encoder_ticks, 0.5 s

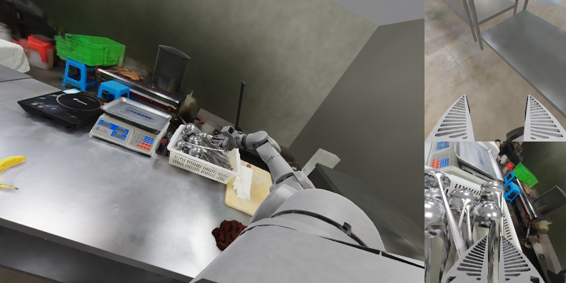R joints -56 -66 23 -53 4 8 46, 547 -775 170, 81 -11 -58, 34 -72 61, 21. L joints 67 0 0 -102 0 54 1, 447 231 -197, 52 1 -85, 0 -100 -1, 119. Base. Head -48 39. Camera 48 -22 636, 49 -74 -46, -65 -66 37
1413,1300,2310,1449,2092,2138,2571,21,2812,2047,2052,886,2053,2658,2055,119,0,0,2048,1501,2491

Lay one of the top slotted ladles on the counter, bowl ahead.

1462,1301,2274,1481,2082,2154,2567,0,2812,2047,2052,886,2053,2658,2055,119,0,0,2048,1501,2491
